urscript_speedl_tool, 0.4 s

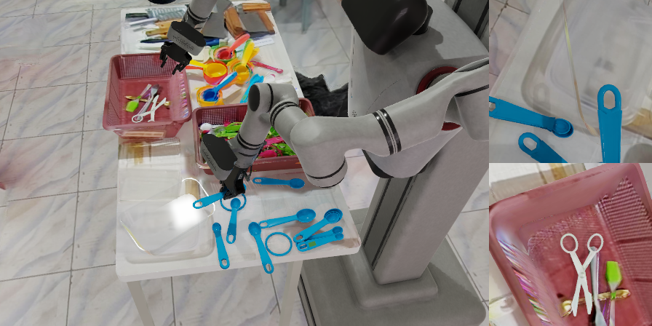R -211 806 1087, -46 88 10, -85 -47 25, 31. L -37 878 680, -27 96 4, -47 -17 86, 13. Camera 963, 1 75 66, 100 -1 0

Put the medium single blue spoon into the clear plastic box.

speedl(in_tool([0.000, 0.000, 0.000, 0.00, 0.00, 0.00]), a=5) # right
rq_move(134) # right
speedl(in_tool([0.109, 0.026, 0.026, -0.08, 0.12, -0.13]), a=5) # left
rq_move(255) # left
